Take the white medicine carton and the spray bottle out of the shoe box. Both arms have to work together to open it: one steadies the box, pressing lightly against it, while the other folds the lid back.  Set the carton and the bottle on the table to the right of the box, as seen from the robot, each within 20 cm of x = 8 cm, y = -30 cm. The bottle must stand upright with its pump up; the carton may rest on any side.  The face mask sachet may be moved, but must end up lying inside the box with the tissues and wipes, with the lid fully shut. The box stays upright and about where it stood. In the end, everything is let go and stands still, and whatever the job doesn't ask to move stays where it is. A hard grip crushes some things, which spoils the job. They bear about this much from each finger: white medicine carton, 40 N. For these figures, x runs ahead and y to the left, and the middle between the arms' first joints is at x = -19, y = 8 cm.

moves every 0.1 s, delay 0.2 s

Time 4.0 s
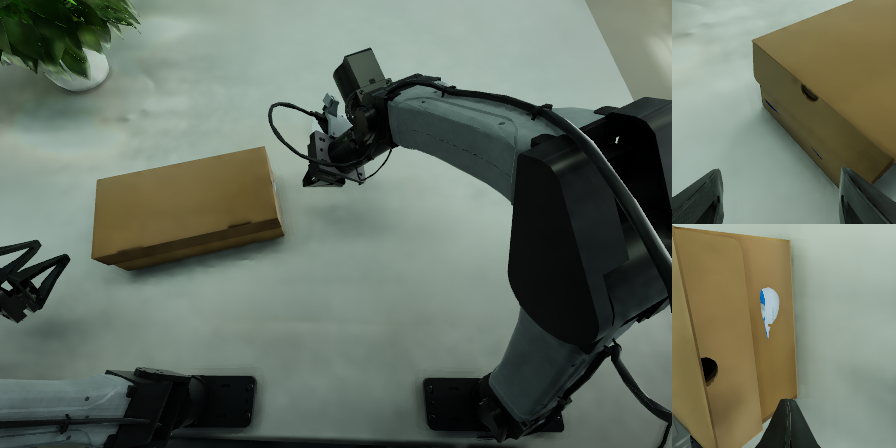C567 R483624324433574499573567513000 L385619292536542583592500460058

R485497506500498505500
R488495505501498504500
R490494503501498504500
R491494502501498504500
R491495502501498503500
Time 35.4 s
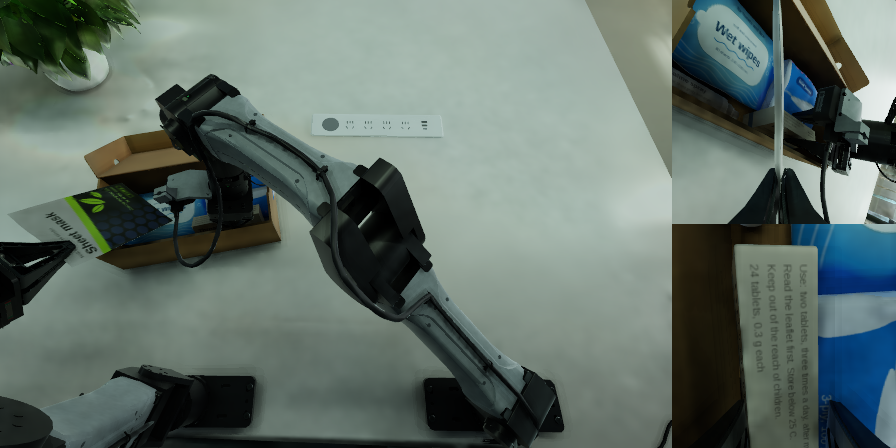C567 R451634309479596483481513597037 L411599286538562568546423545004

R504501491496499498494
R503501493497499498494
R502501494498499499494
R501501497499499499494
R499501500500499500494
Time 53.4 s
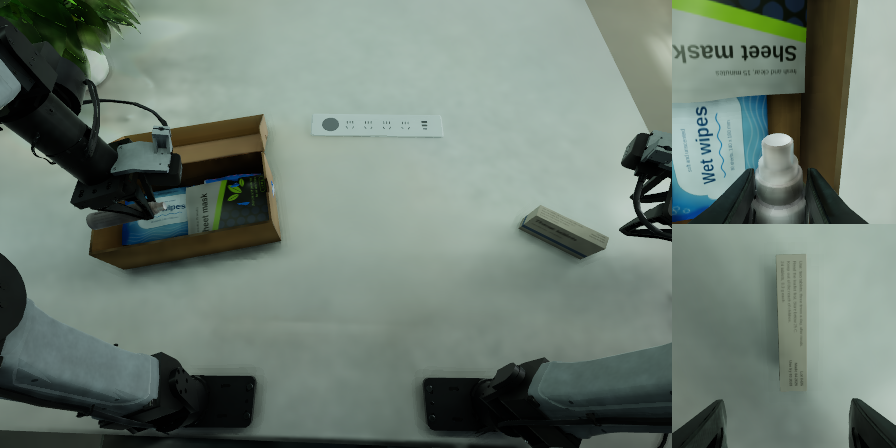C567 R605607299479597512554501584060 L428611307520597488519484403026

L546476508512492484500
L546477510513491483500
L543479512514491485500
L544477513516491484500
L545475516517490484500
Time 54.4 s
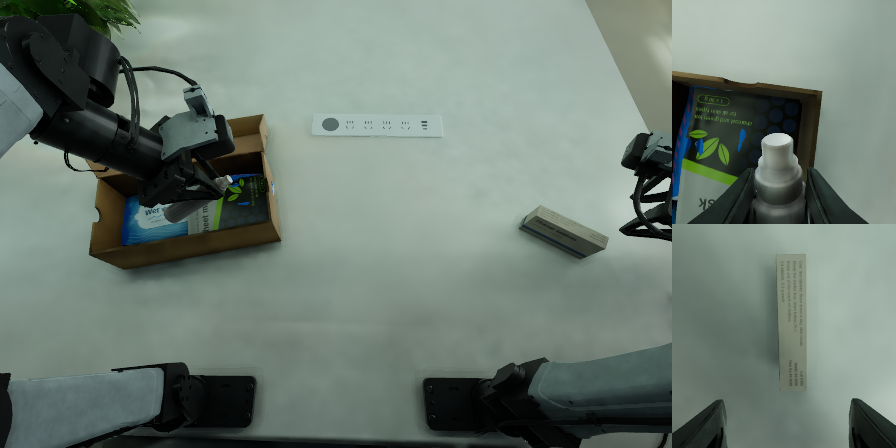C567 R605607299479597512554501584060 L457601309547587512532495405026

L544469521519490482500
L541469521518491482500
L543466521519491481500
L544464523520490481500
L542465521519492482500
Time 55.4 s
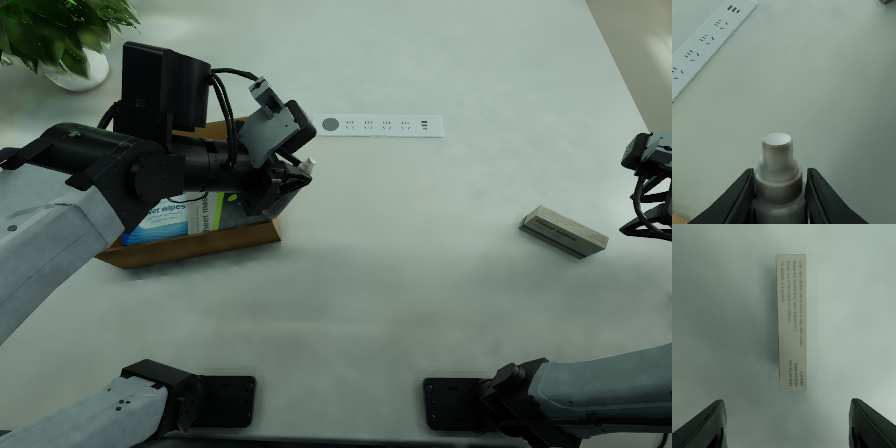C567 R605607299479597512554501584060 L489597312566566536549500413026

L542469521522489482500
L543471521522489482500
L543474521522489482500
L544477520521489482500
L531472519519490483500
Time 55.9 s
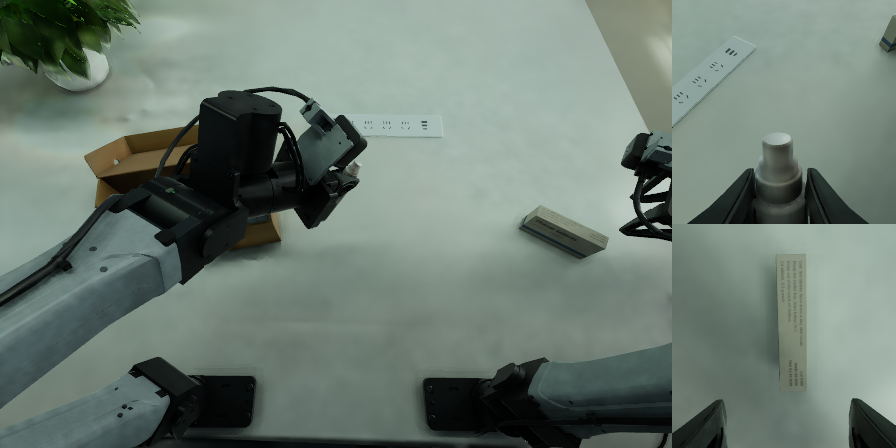C567 R605607299479597512554501584060 L508601313569553549556503417026

L531468519520490482500
L535467518520490480500
L541472516520490480500
L533471511518493482500
L531467512518492480500
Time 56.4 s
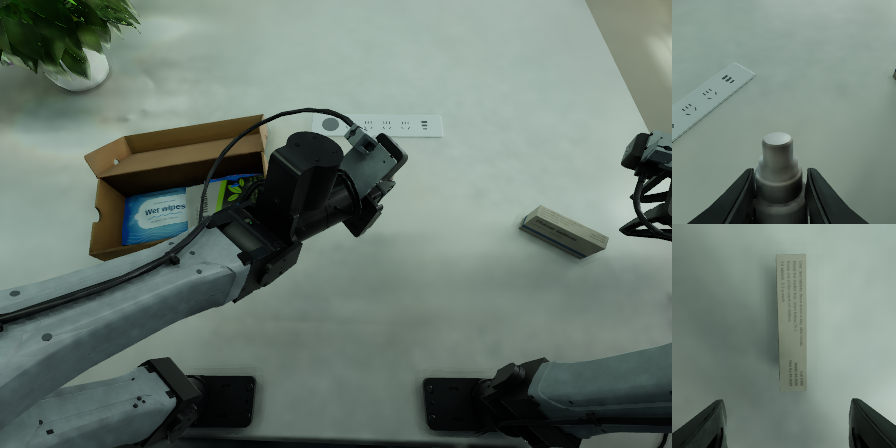C567 R605607299479597512554501584060 L522608314569544557561506421026

L534464513519491479500
L540469513519490478500
L533466510517492480500
L534457513518492477500
L537451514519491475500
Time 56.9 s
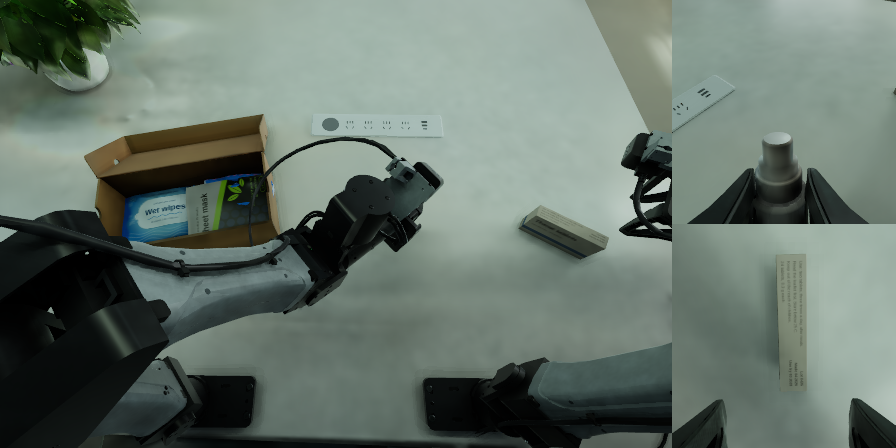C567 R605607299479597512554501584060 L535618313568536563565508425026

L544456513519491474500
L534459508516493477500
L532460507516493477500
L533460509516491476500
L540463509517491475500
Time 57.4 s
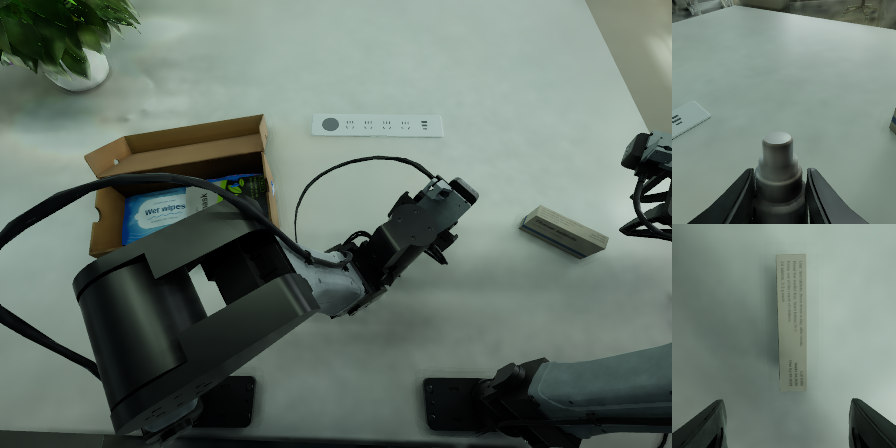C567 R605607299479597512554501584060 L549620314568522570570509429026

L529465505514493478500
L523467503513494480500
L518471504511494482500
L518476505511494483500
L513477501509496485500
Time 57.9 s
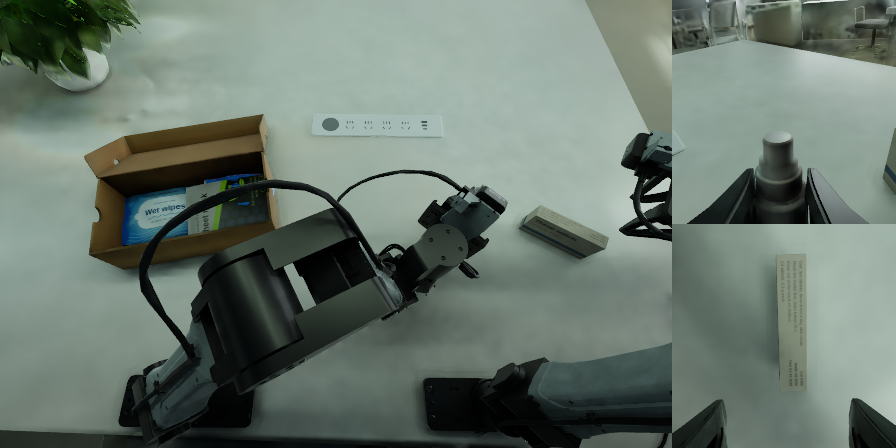C567 R605607299479597512554501584060 L561621317565506576576506435026

L506483499507497488500
L501487499506498491500
L501490500505498492500
L500493499504499494500
L501496499504499495500
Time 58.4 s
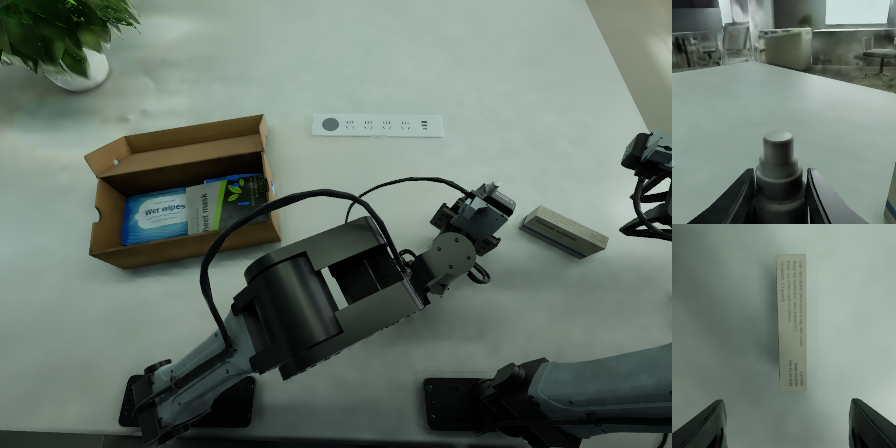C567 R605607299479597512554501584060 L565621317562496578578502438026

L500499499503500496500
L500502499503500497500
L500504499502500498500
L500504499
L500503499
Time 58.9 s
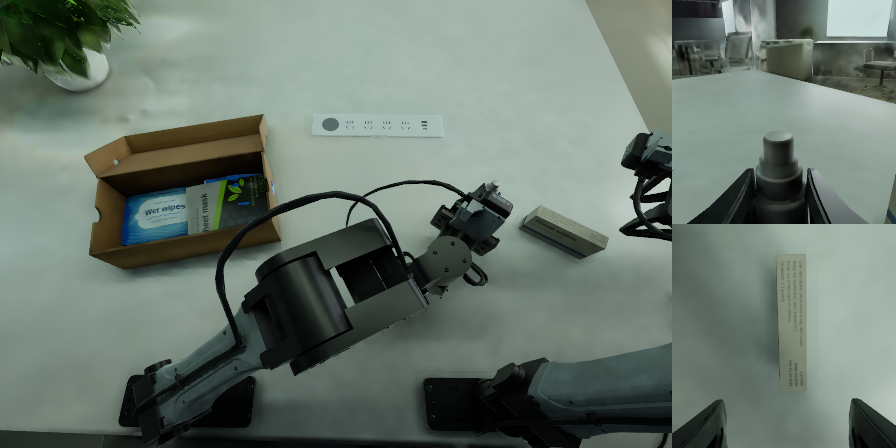C567 R605607299479597512554501584060 L565621317562492578579500438026

L500504499
L500504499
L500503499
L500503499
L500503499
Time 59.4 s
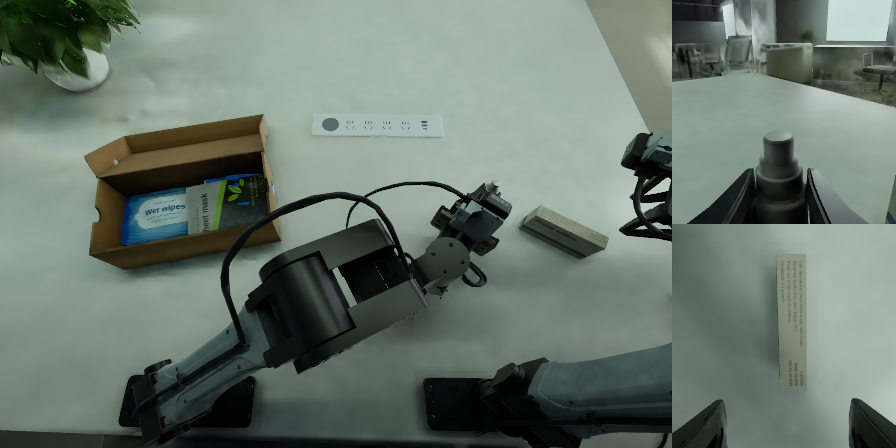C567 R605607299479597512554501584060 L565621317561491578579500438026

L500503499
L500503499
L500503499
L500503500
L500503499
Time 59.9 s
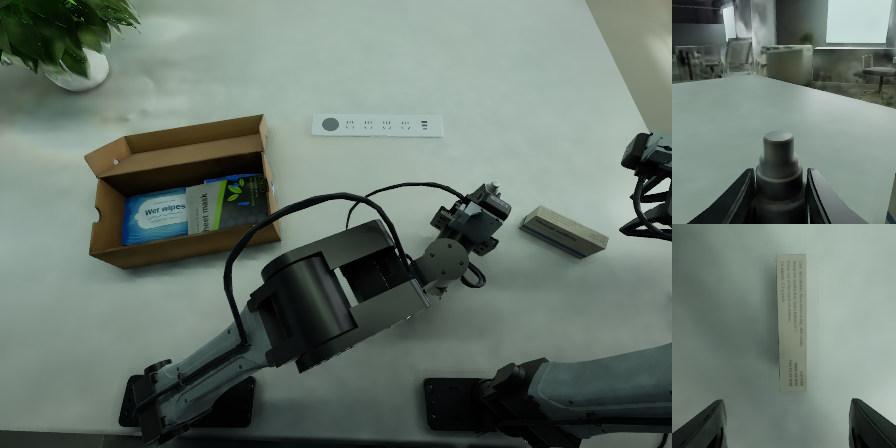C567 R605607299479597512554501584060 L565621317561490578579500438026

L500503500
L500503500
L500503499
L500502500
L500503500
L500502500
L500502500
L500502500
hold
L500499500
L500497500
L500497500500500500536
L500497500500500500536
L499492500501500498521
L499477500503499493500
L500468501505499490500
L500467501505500490500
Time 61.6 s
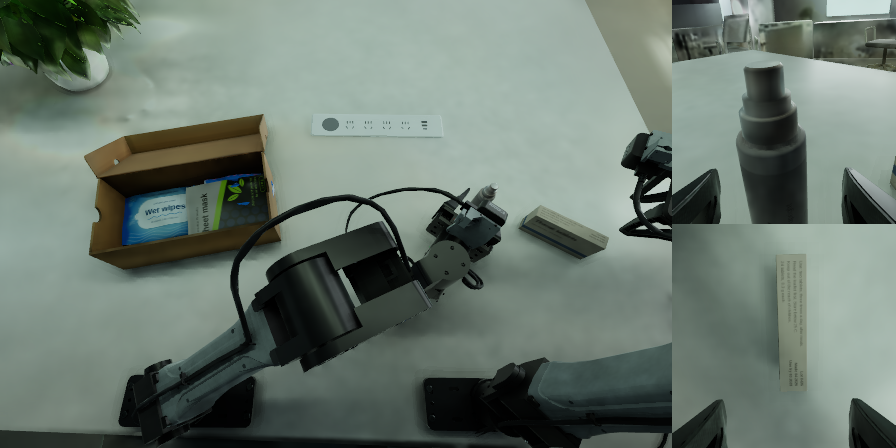C567 R605607299479597512554501584060 L565629317562500578578505438061

L500468501505500490500
L500471501504500491500
L491469490503500492507
L482469479503500494507
L482476478502500496500
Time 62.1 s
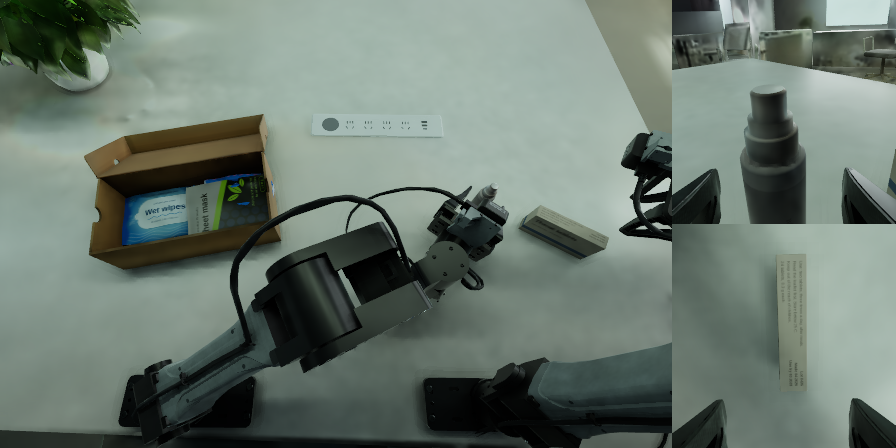C567 R605607299479597512554501584060 L564625316562495578578503438064

L477480486498500499500
L469484497495500501500
L465487502493500503500
L464488511492499502500
L464495515491498502500
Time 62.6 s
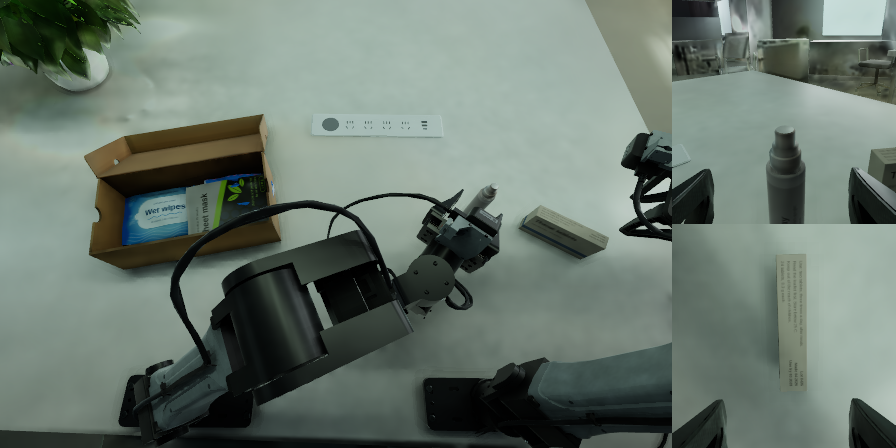C567 R605607299479597512554501584060 L554614309562494578578500437067

L462501515489499503500
L471506511490500503500
L471504510488501501500
L470504510486501500500
L463503512483501499500
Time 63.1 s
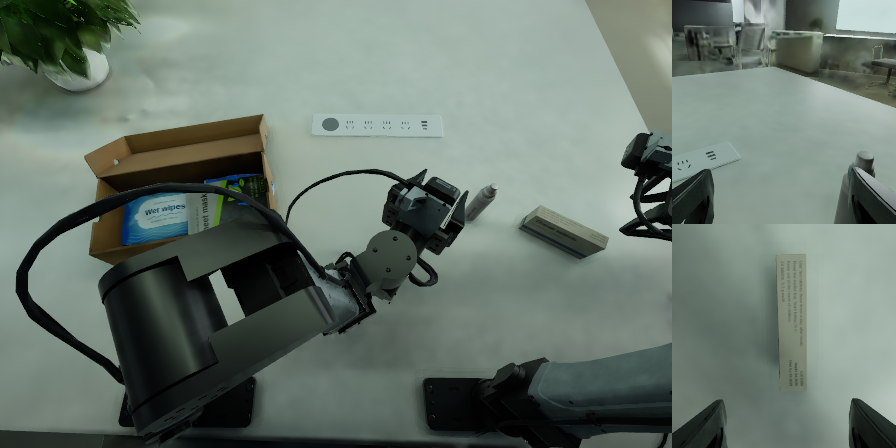C567 R605607299479597512554501584060 L539607315559499581580494441067

L471504510485501499500
L472507509485501499500
L471511508483501499500
L463510511482500498500
L470508509485500498500
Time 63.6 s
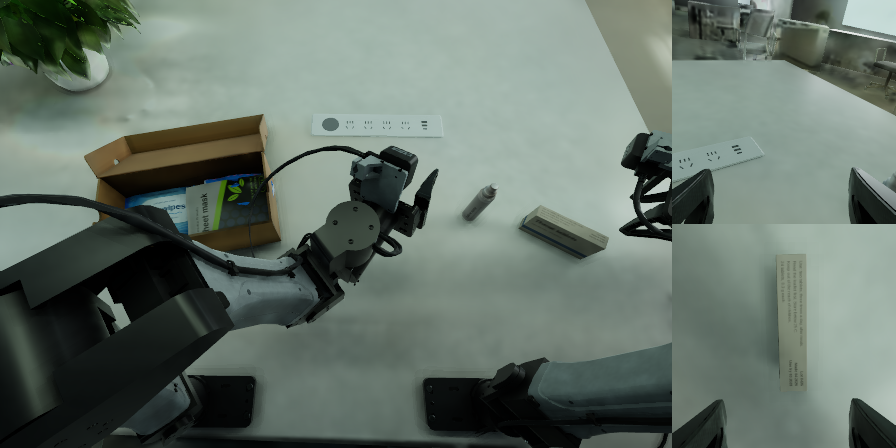C567 R605607299479597512554501584060 L526602319558506581581482444067

L471508508485500497500
L470511507483500497500
L463510509482498497500
L470509507485498497500
L471511506484499497500
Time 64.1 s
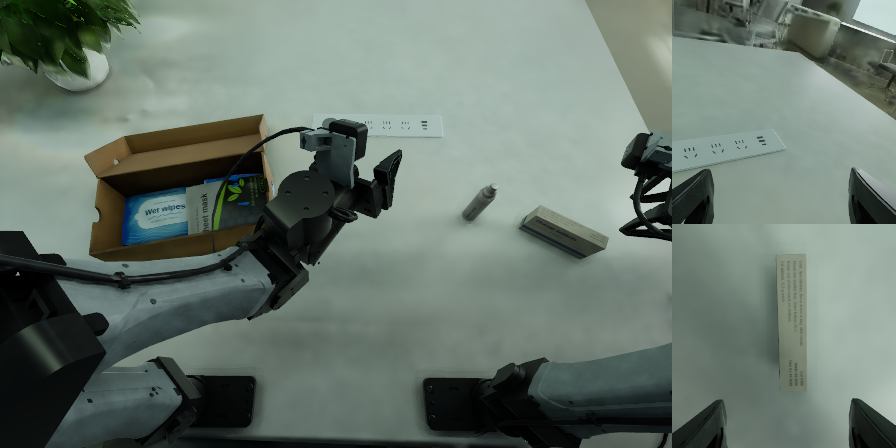C567 R605607299479597512554501584060 L511597325554512583581468452067

L469514506483499497500
L461511508482497496500
L470510504485498497500
L471512502485498496500
L469513502484498496500
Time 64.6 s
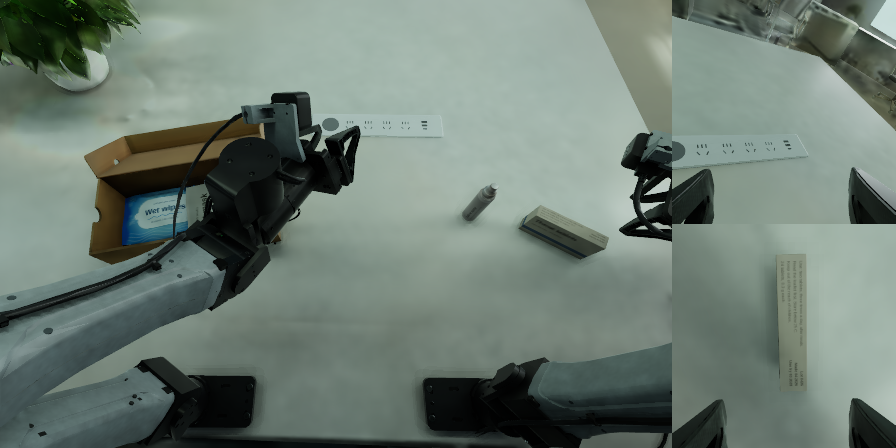C567 R605607299479597512554501584060 L496593330550517585581456461067

L460510504483496495500
L470508502486497496500
L472509500486498496500
L470508500485497496500
L461504501485495495500
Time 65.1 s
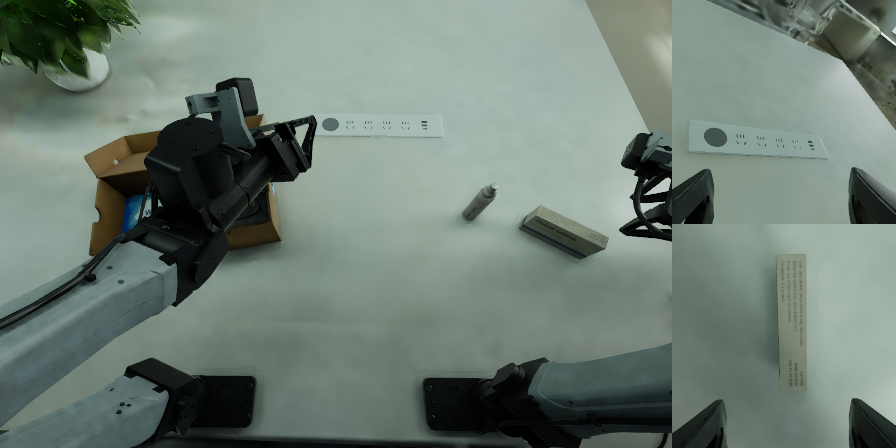C567 R605607299479597512554501584060 L483594331545526585581448473067

L470501501488496495500
L472503499488497495506
L469506498486497495506
L460505499486495495500
L470502498488496495500
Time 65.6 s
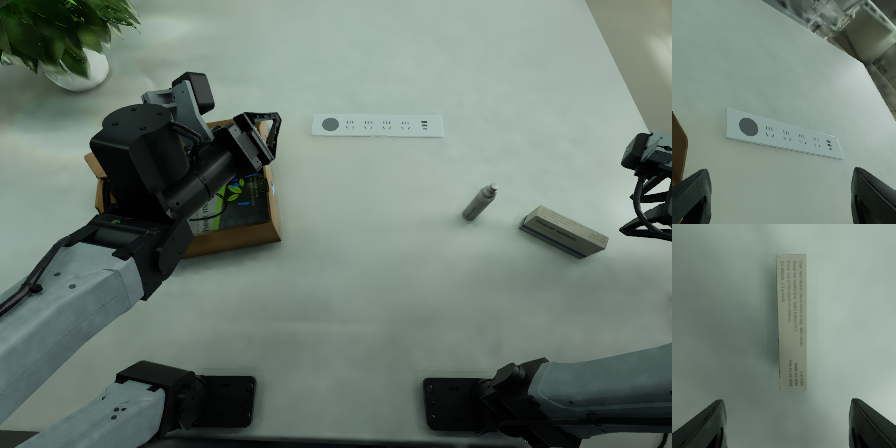C567 R605607299479597512554501584060 L469594332540533586580442486071

L472502497488497495500
L469503497487497494500
L460502498486495493500
L470502497488497494500
L473505496487498494500
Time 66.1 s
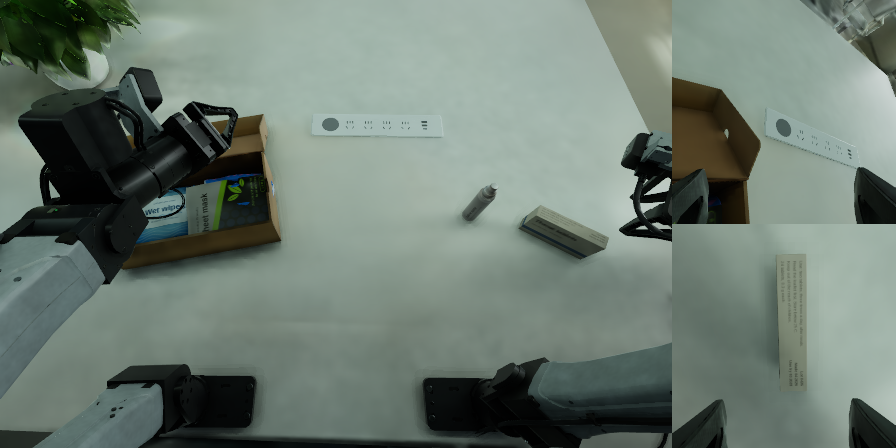C567 R605607299479597512554501584060 L450593332531542585577436503073

L471509496486499493500
L461509498485497493500
L471508498487499494500
L473508496488500493500
L472508495488501491500
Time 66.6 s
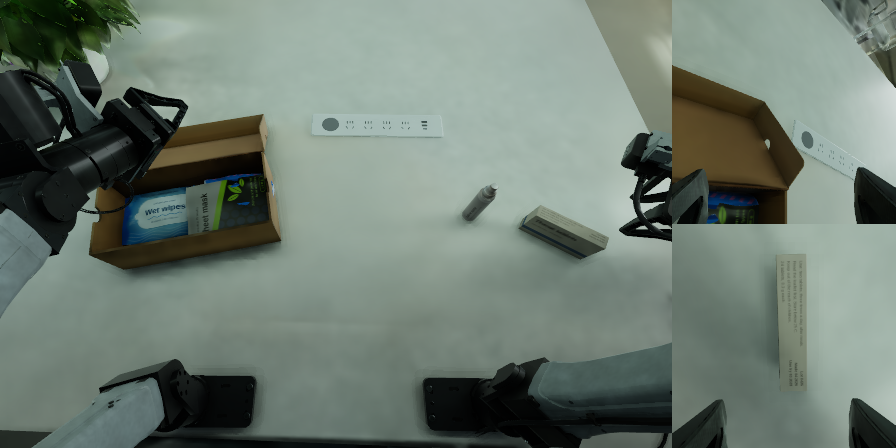C567 R605607299479597512554501584060 L435592333526549583571432518073

L462507496488499490500
L472506497489501492500
L475506496490502491505
L473506495491503489505
L464506496491501488500
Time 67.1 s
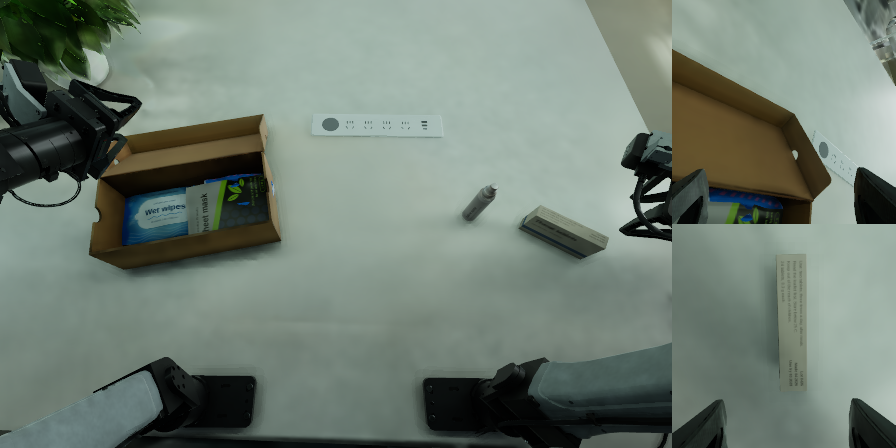C567 R605607299479597512554501584060 L421592333527555579565429527075

L473506495492502489500
L477507495494504488500
L475507495495505486500
L466508497495504485500
L476508496495503487500
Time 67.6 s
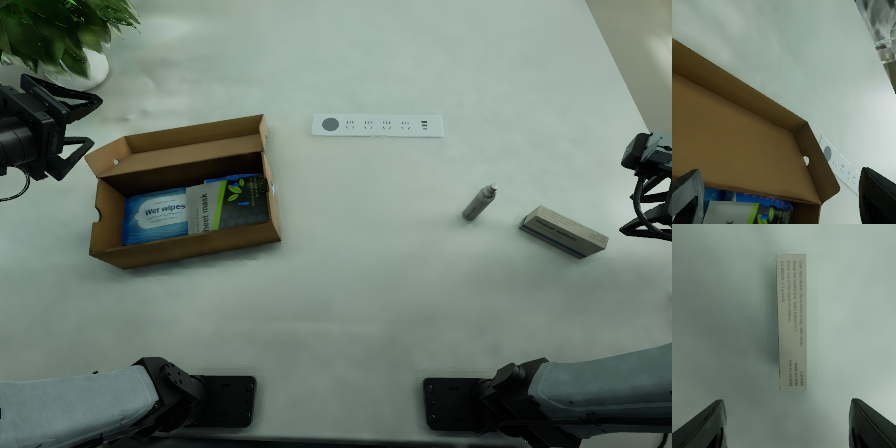C567 R605607299479597512554501584060 L405593333530557576558425533077

L480511496496505486509
L480513496497505484509
L470516499498505482505
L478516496498504484500
L482518496500504482508
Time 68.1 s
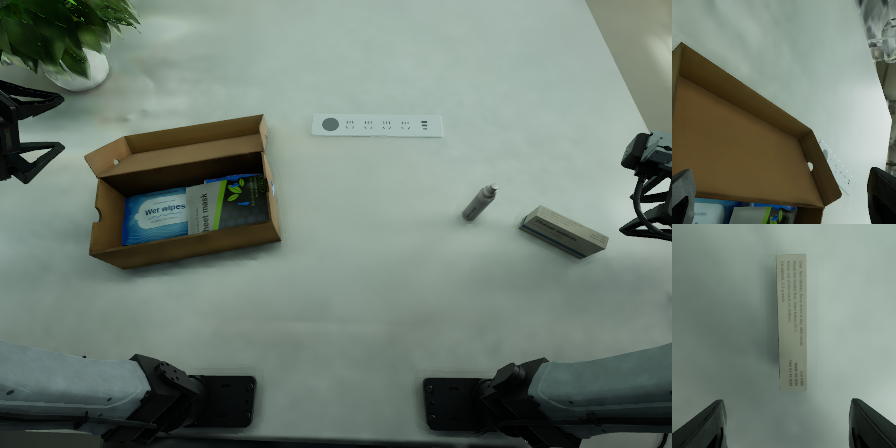C567 R605607299479597512554501584060 L390596334537556574549420535086

L484519497502505481508
L475522500503505479505
L483519498502503482500
L494524497501504480500
L504524497500504479500
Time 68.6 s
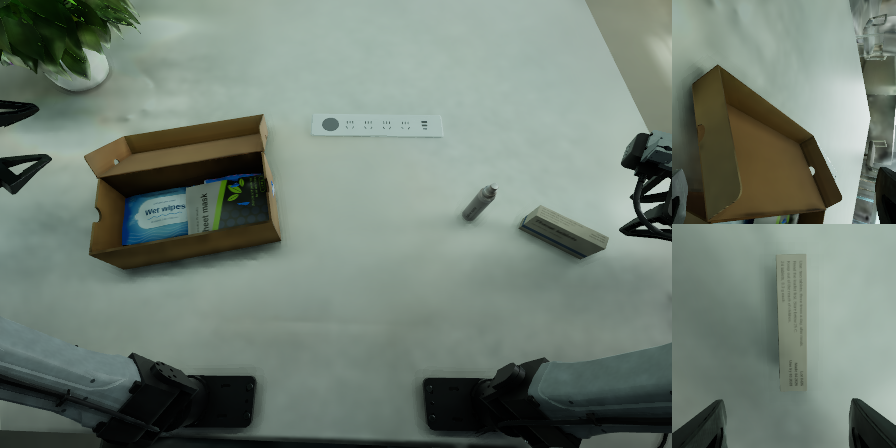C567 R605607299479597512554501584060 L377605335546549574539414533094

L503524500501504480500
L509526499499503480500
L512521497498503481500
L513514497499502483500
L512512498499502485500
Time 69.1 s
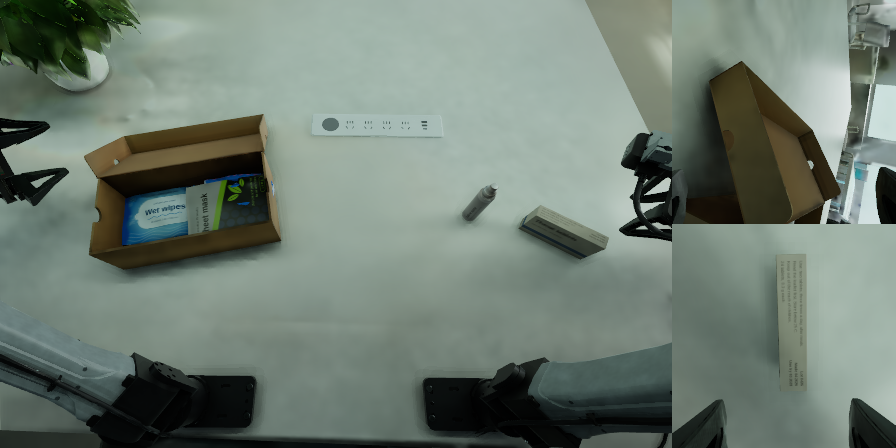C567 R605607299479597512554501584060 L377615336556542571528409532094

L513511498498501485500
L512511498498501486500
L511511498498501486500
L511511498498501486500
L511511499497501486500
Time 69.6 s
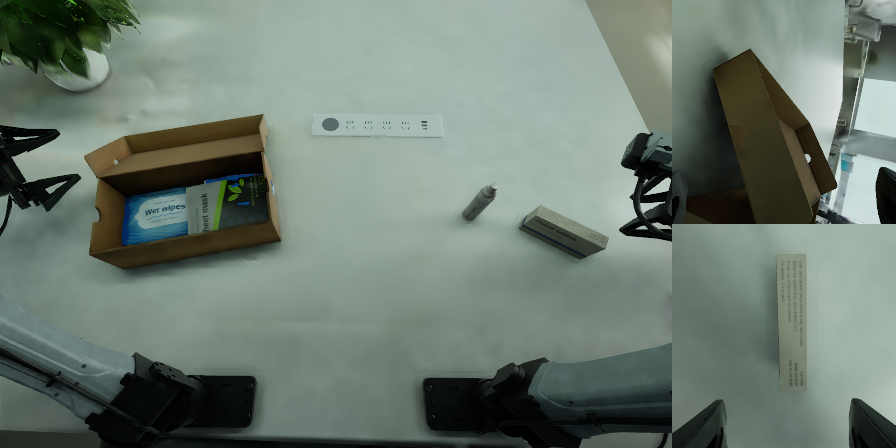C567 R605607299479597512554501584060 L379618336560539570523408532094

L510508499498500487500
L509504500498500488500
L509502499499500489500
L508503499498500489500
L508503499498500489500
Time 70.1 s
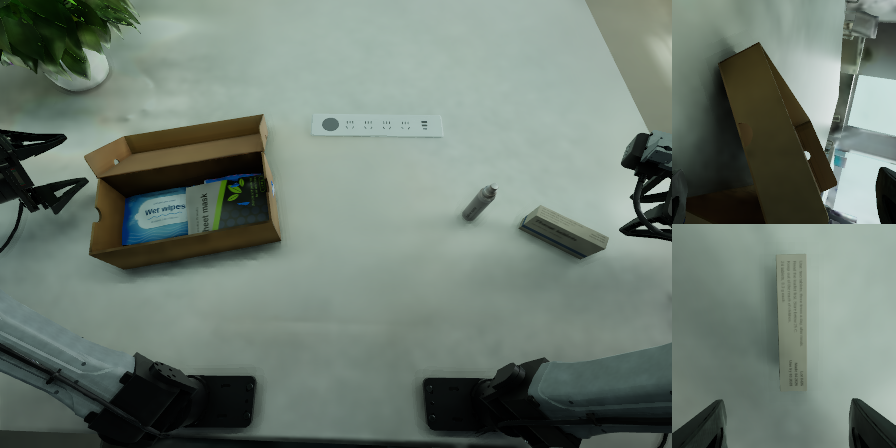C567 R605607299479597512554501584060 L380621336562538569520408532094

L508503499498499489500
L507502498498499490500
L506500498498500493500
L505500498498500495500
L502501498498500497500
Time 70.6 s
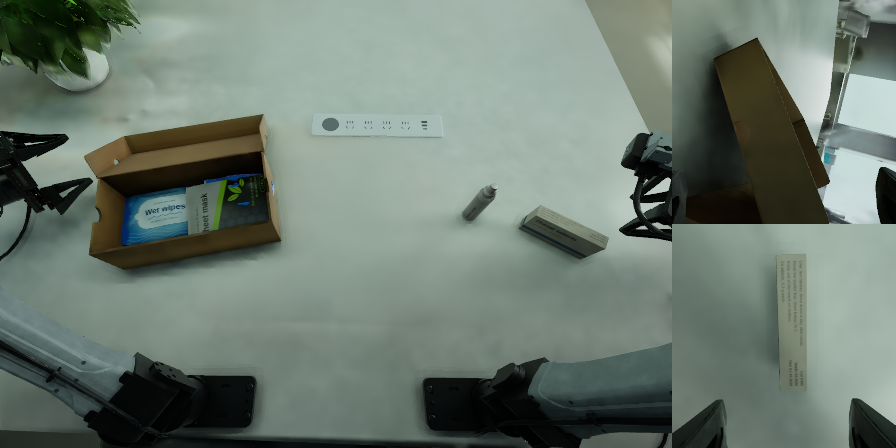C567 R605607299479597512554501584060 L381621336564533569513406533094

hold
hold
hold
hold
hold
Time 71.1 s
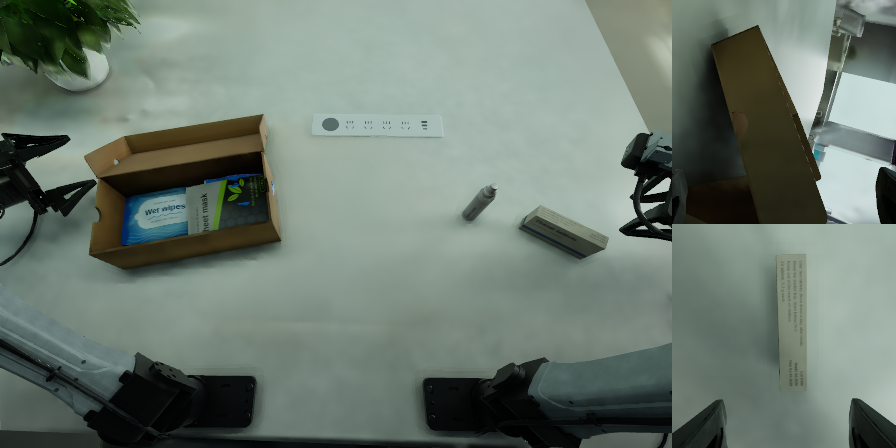C567 R605607299479597512554501584060 L382621335565532569510407534094

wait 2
L508505505500502501500
L517510510500505501500
L525514515500507502500
L529518516500508501500
L529521515499507501500
L526522514499506500500
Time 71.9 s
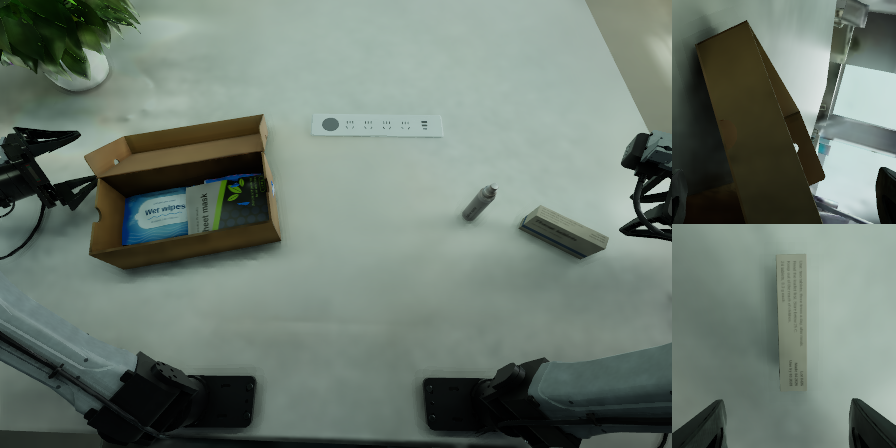C567 R605607299479597512554501584060 L388623340569533565515406532094

L516517508498504500500
L508512504
L502502502504501505500
L500493503511502510500
L500487504516504515495
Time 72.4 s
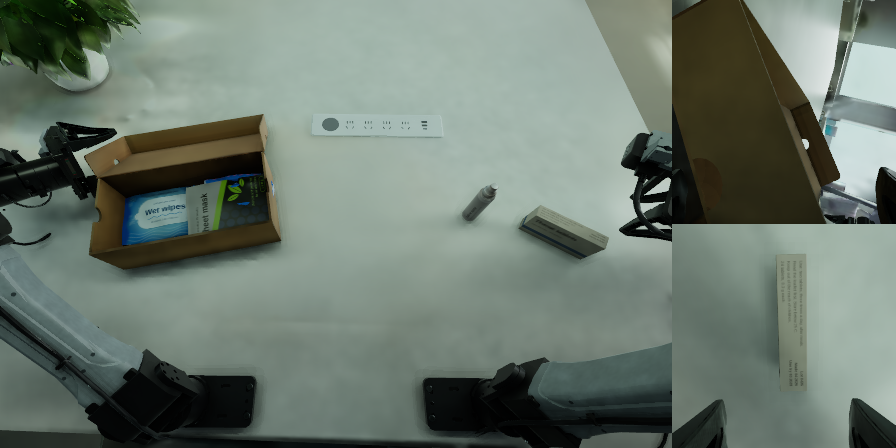C567 R605607299479597512554501584060 L396627344573533560517406530094

L500477506520505518495
L499469507523506521490
L500466508524506521490
L502467507525506521490
L503469506525506521493
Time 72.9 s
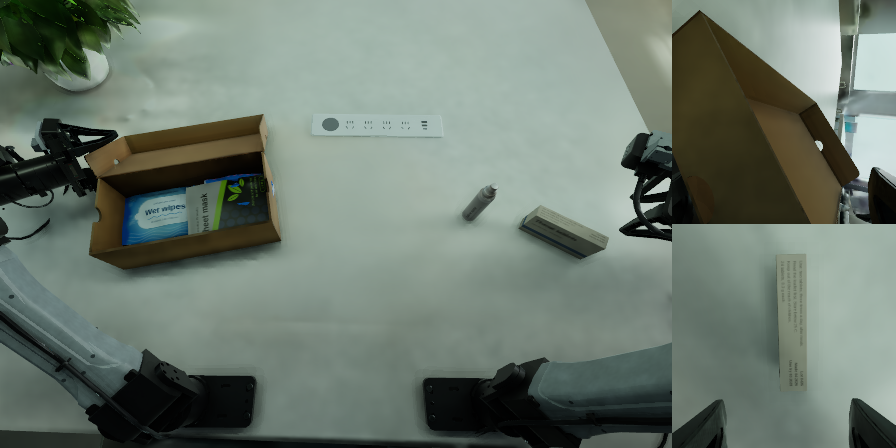C567 R605607299479597512554501584060 L395625345571534562533407512082

L503467504525506520492
L503464504526507520494
L503461502526507520493
L504460500527507520500
L505460497527507520494
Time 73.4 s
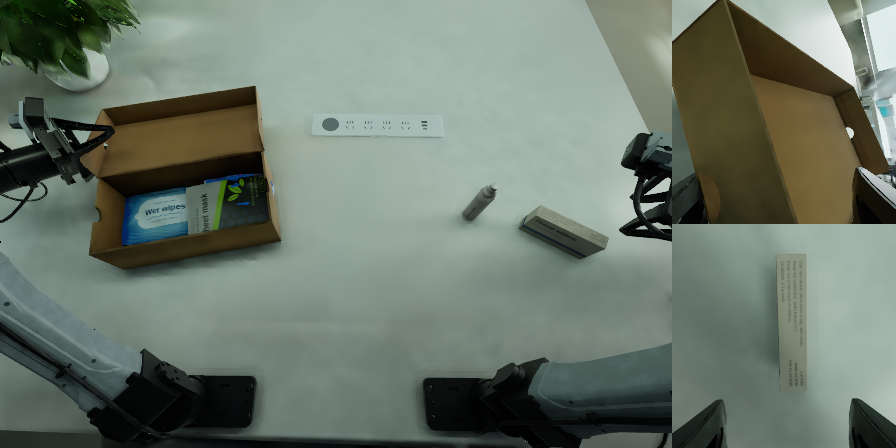C567 R605607299479597512554501584060 L395618346568534565552416488069

L506460494527507520500
L505461491527507520500
L505463489526507520500
L506466487526507520495
L506467484525506520495
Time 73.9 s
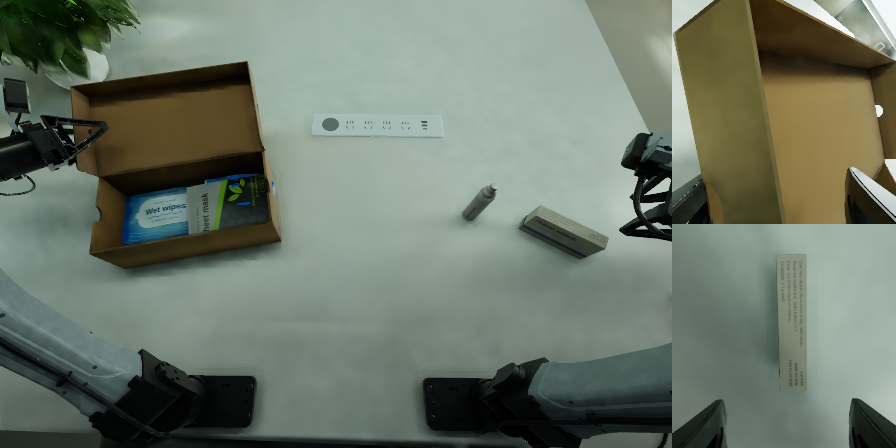C567 R605607299479597512554501584060 L397610344567532567568436463064

L506468482525506520495
L506469482525507520500
L507472480524507520500
L507475476523506520500
L508478471523505521500
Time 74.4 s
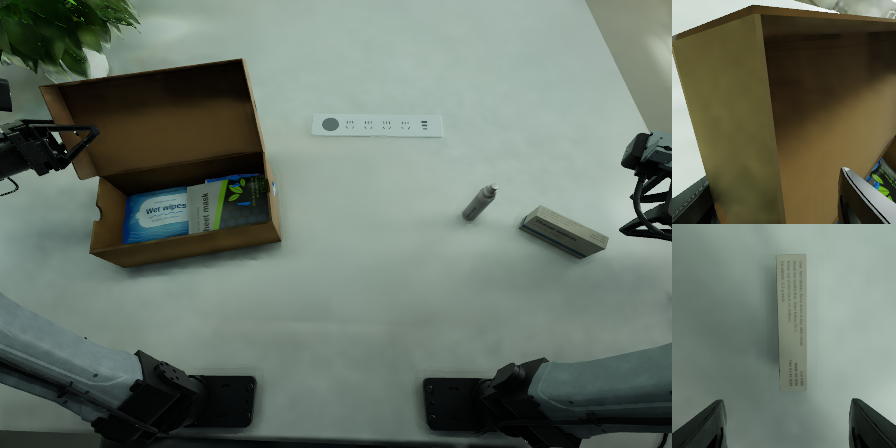C567 R605607299479597512554501584060 L397603339565530570575465445057

L509479469522505521500
L508482473520505519500
L507485477517504517500
L507488480515503515500
L507489480514503514500
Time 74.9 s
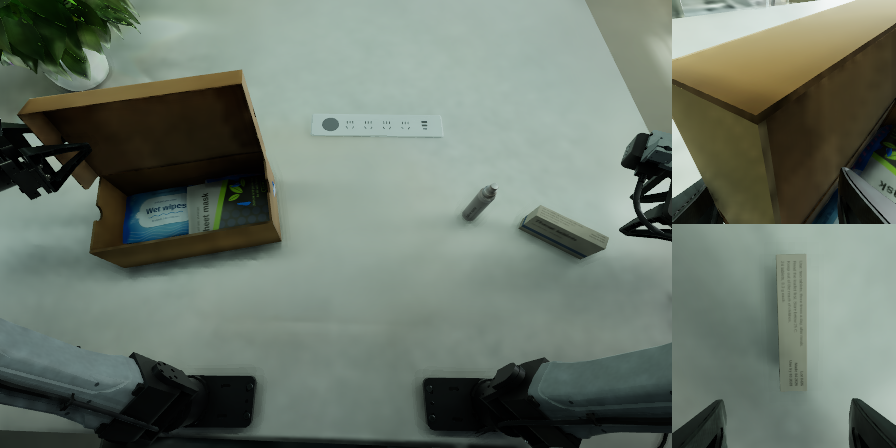C567 R605607299479597512554501584060 L399599330563529572576496436057

L508495473514501516500
L509503465514499518500
L508503471511498515500
L498509476507498514500
L490517478503498512500
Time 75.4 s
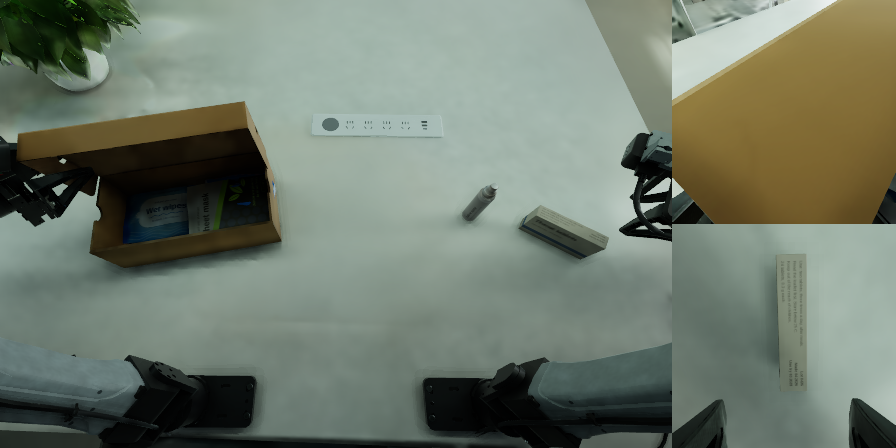C567 R605607299479597512554501584060 L402601319558529576575515436057

L491519479501498509500
L489525475495496504500
L489530474490494499500
L488529469485491494504
L488525467483489491500
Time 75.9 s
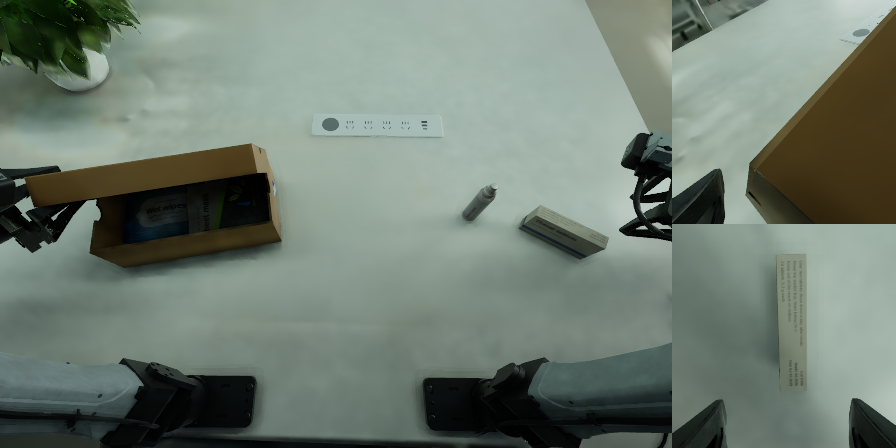C567 R605607299479597512554501584060 L396606312552532579576525440057

L489523469484490492500
L490524470485490491500
L493533476488492492500
L496540481490493493500
L502546489492496494500
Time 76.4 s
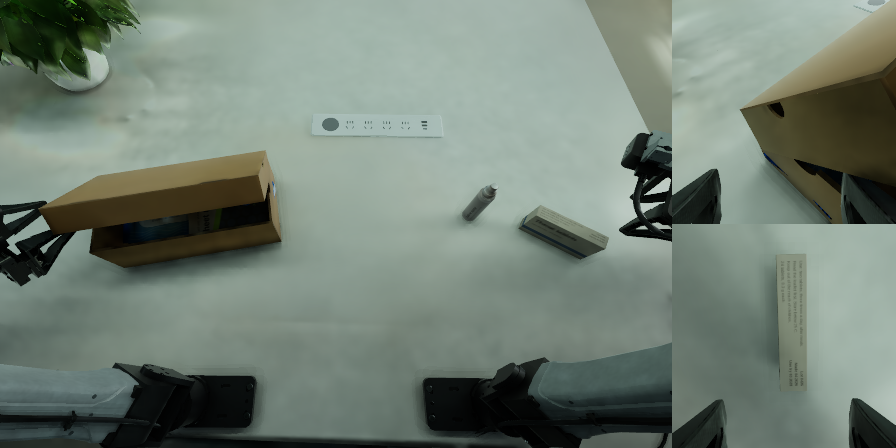C567 R605607299479597512554501584060 L389614302544540581585512448060

L504548494494498496500
L503537496495499498500
L500531492496498497500
L496524488496496496500
L491517485496494497500
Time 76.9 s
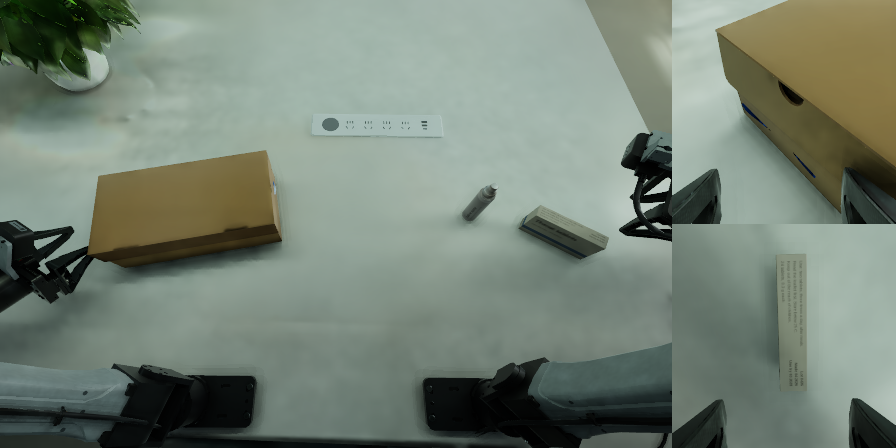C567 R605607299479597512554501584060 L390628300544542579586503450060

L489509485497494499500
L489502487498495501500
L491501489498496500500
L492500491498497501500
L493500491498497500500
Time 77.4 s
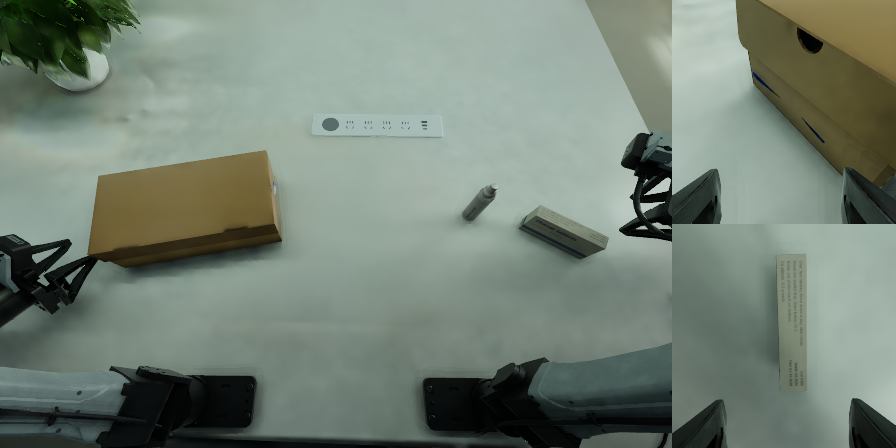C567 R605607299479597512554501584060 L385632296540541582590501456060

L494500491498497500500
L494500491498497499500
L495500492498498499500
L498500494497499499500
L501501495497499498500
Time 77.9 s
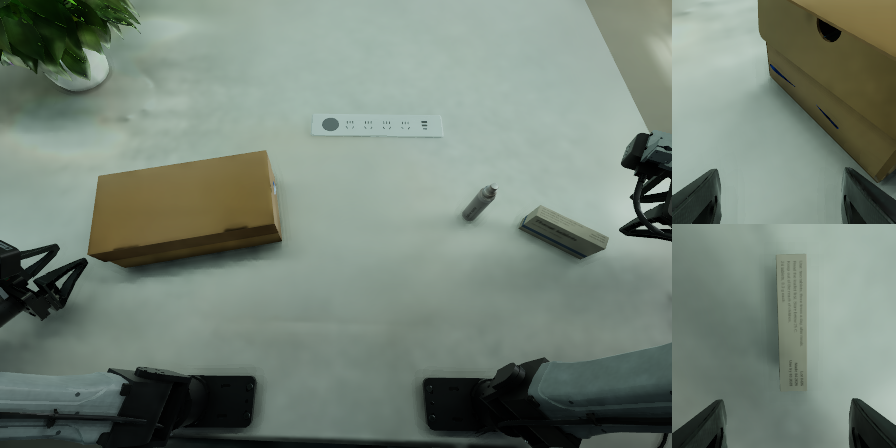C567 R605607299479597512554501584060 L382631294536542584591503459060

L503501495497499498500
L503501495497499498500
L503501495497499498500
L503501495497499498500
L503501496498499498500
L503500497
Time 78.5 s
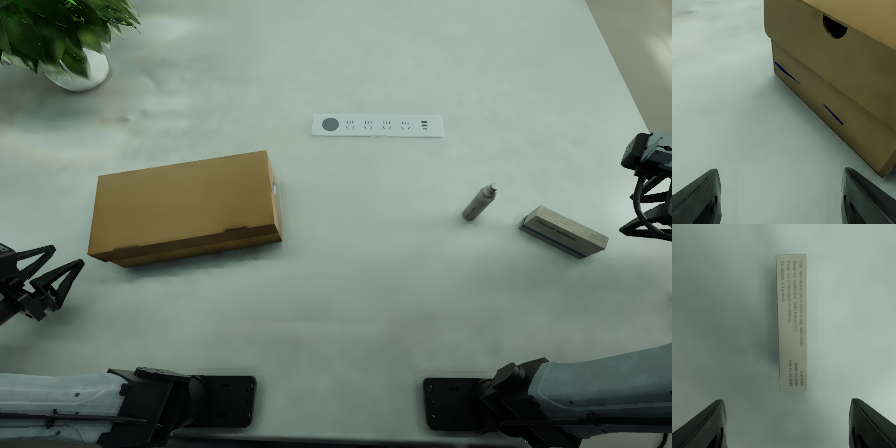C567 R605607299479597512554501584060 L381631293535542583591503460060

L503500498
L502499499
hold
hold
hold
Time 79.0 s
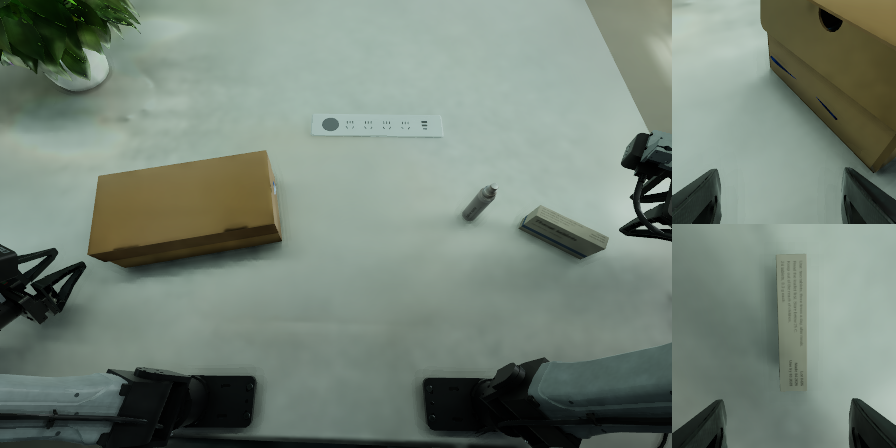C567 R605607299479597512554501584060 L382632293536543583592500460060

hold
hold
hold
hold
hold
hold
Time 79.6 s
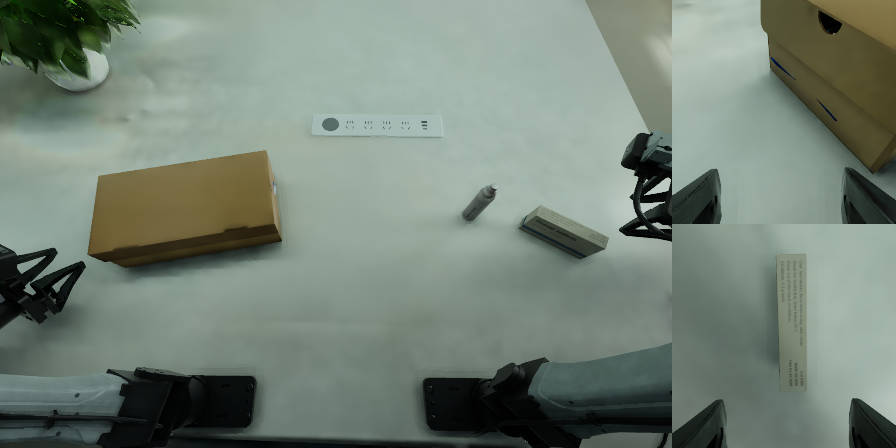C567 R605607299479597512554501584060 L382631293536543583592501460060

hold
hold
hold
hold
hold
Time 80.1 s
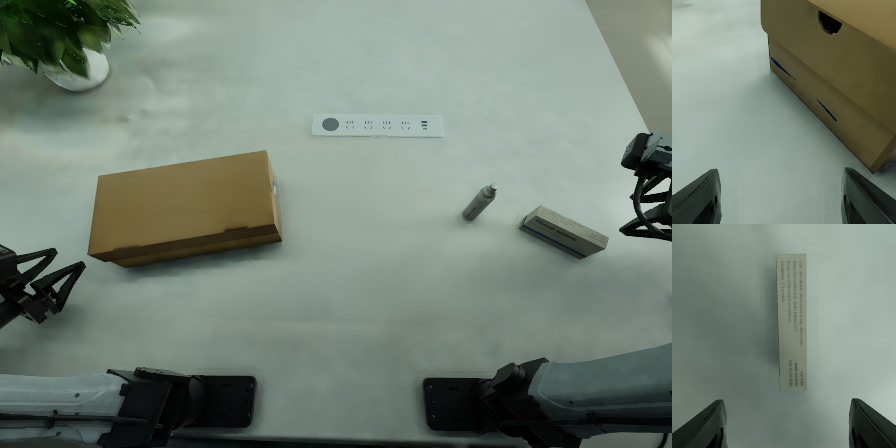C567 R605607299479597512554501584060 L382631293536543583592501460060

hold
hold
hold
hold
hold
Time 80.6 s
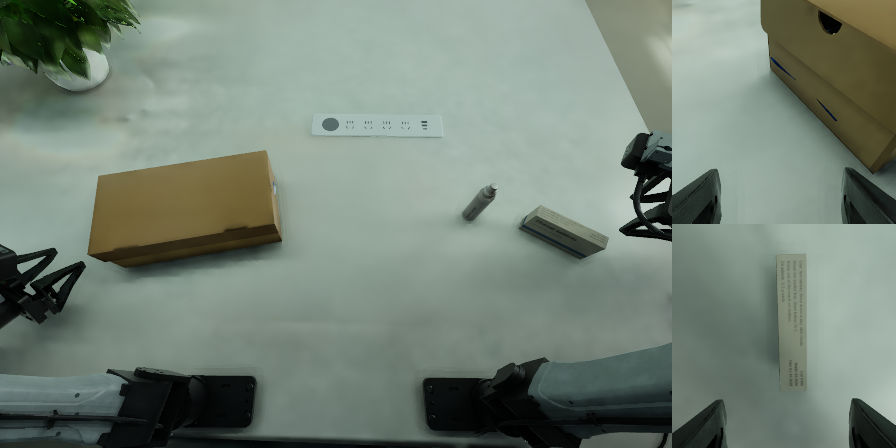C567 R605607299479597512554501584060 L382631293536543583592501460060

done
